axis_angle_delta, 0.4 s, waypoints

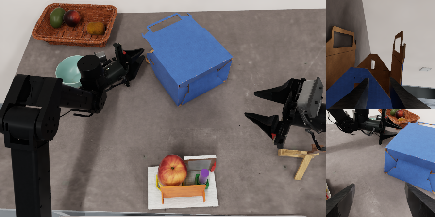R 293 -179 205, 46 80 -38, 87 -50 -1, 59. L 558 107 93, 70 -71 -7, 9 -1 100, 23. Camera -1 1 710, 50 5 -87, 0 -100 -5

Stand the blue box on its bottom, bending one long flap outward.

right position: -0.1 0.0 0.0; rotation: -0.82 0.41 -0.40 0.6; gripper: 6.0
left position: -0.1 -0.4 2.8; rotation: -0.17 -0.90 -0.41 5.8; gripper: 2.4
